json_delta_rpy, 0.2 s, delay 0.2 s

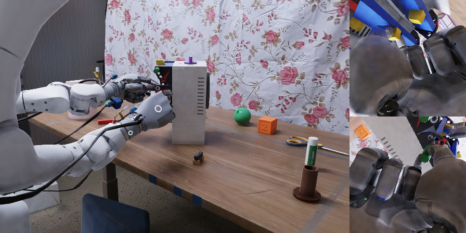R 422 -22 171, 79 57 -22, -61 75 -25, 13, tips -53 -157 226, -52 -177 226, -25 -142 131, -7 -151 124, 12 -154 121. L 517 69 183, 63 -72 -29, 74 67 -6, 9, tips -49 156 223, -50 173 224, -20 145 129, -1 149 123, 18 154 119. Camera -250 -674 394, 72 63 -28, 66 -75 0

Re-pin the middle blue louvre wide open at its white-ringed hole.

{"right": {"position": {"x": -1.7, "y": 1.8, "z": 3.7}, "grip": 0.00}, "left": {"position": {"x": 0.2, "y": -0.3, "z": 5.7}, "rotation": {"roll": 4.4, "pitch": 3.4, "yaw": 0.2}, "grip": 0.00}}
